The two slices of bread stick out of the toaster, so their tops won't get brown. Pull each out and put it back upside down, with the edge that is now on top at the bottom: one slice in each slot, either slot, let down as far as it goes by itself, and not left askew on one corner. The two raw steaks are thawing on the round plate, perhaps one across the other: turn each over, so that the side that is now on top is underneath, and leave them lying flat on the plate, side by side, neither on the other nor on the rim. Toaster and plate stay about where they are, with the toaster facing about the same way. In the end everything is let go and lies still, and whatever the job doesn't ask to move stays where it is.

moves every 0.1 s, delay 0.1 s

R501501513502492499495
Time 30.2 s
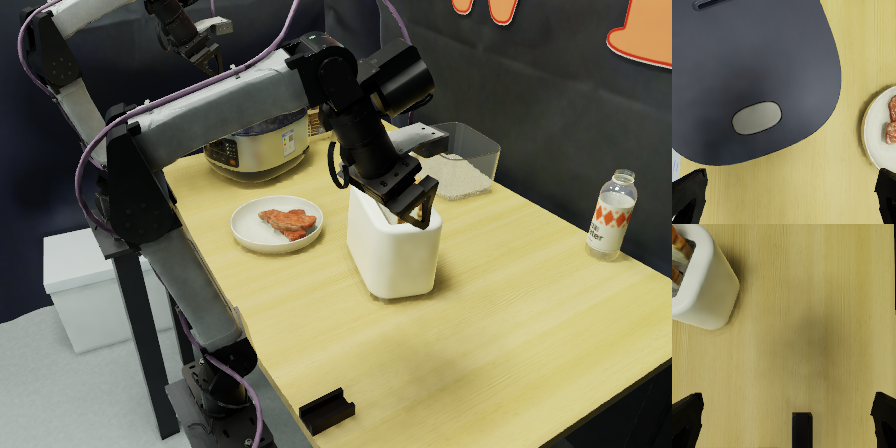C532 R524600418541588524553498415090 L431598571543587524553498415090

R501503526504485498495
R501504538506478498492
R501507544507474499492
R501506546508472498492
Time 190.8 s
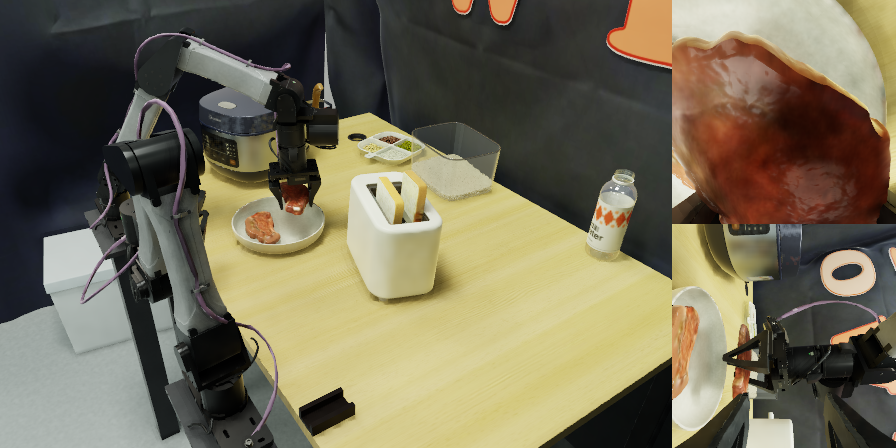C532 R436633483535498594502400497039 L479657518503600498599497514059

R507512496496503498500 L503499502
R506512495496502498500 L503499502
R506512495496502498500 L503499502
R506512495496502498500 L503499502
R506511496496503498500 L502499501
R506511496496503498500
R505510497497502498500
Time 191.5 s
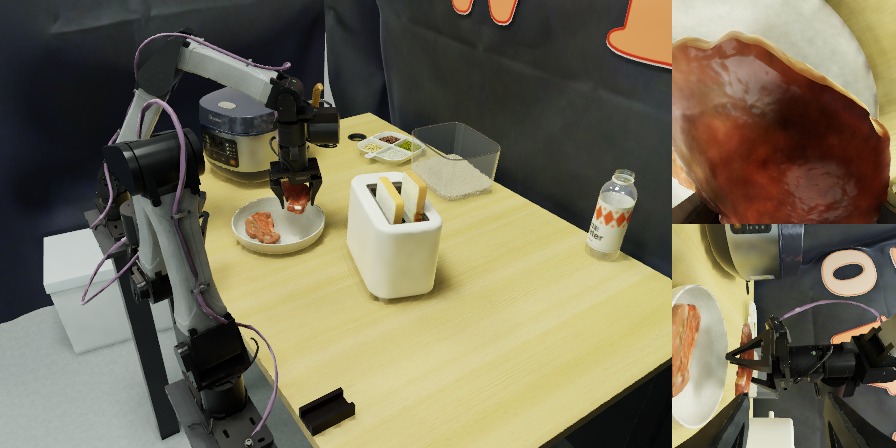C532 R437633482535498594502400498039 L479657518504600499599496514059

R504510497497502498500
R504510497497502498500
R504510497497502498500
R505510497497502498500
R504510497497502498500
R504509498497502499500
R503508498497502499500
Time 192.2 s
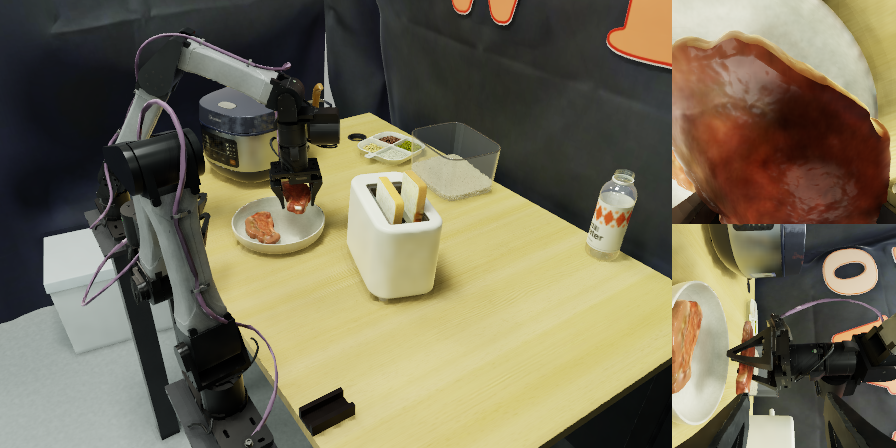C532 R437634482535499594501400498039 L480657518504600499599496515059

R503508498497502499500
R502508498498501499500
R503507499
R503507499
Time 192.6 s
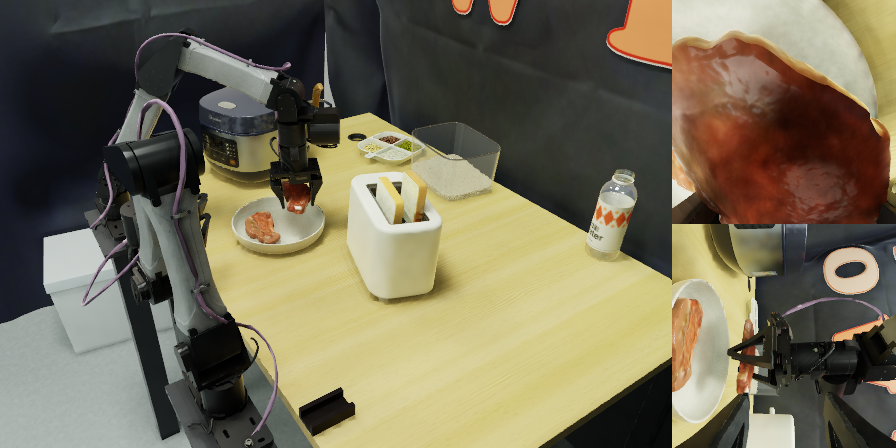C532 R437634482536499593501400498039 L479657518504600499599496515058

R502507499
R501507498
R502507498
R502507499
R502507499
R501507499
R501507499
R501507499
R501507499 L499505498500501501500
R502507499 L498509497500502503500
R502506499 L498515497500502503500
R502505499 L498518498
R501503499 L499518498
R501503499 L500519498
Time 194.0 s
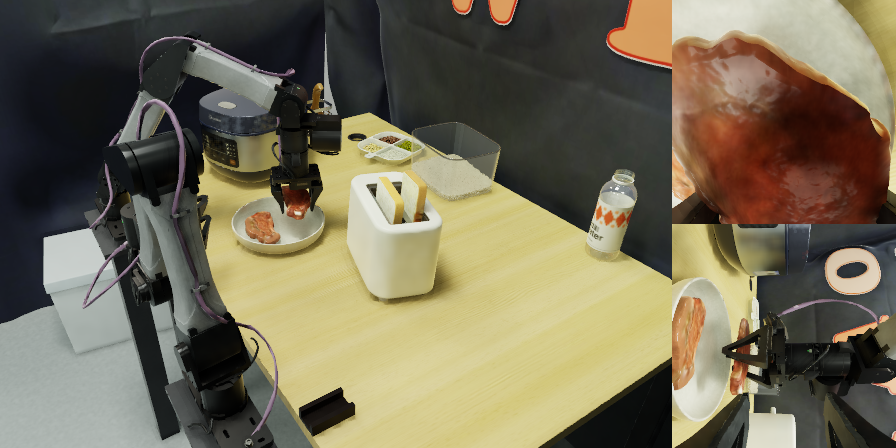C532 R437635482536499593500400499039 L479661518501600499599499515058

R501503499 L500517499
R501503499 L500516499
R502503499 L500514499
R502503499 L500514499
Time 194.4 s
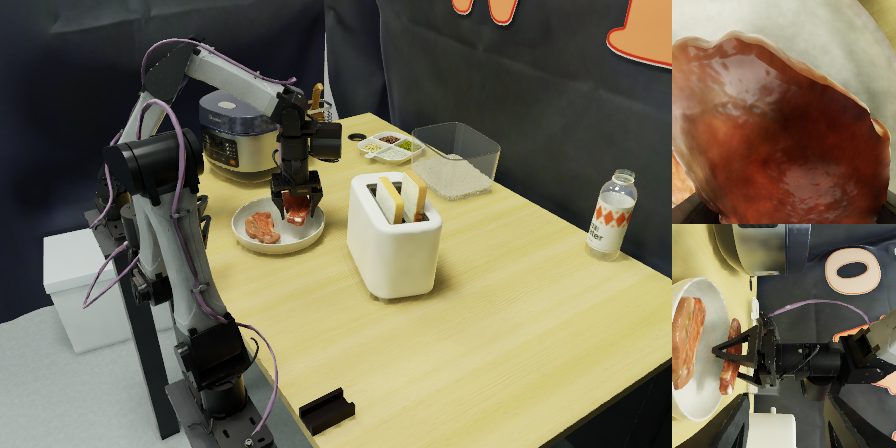C532 R437635482536499593500400499039 L479665518501600499599499515058

R502503499 L499512499
R501503499 L499512499
R501503499 L499512499
R501503499 L499513499
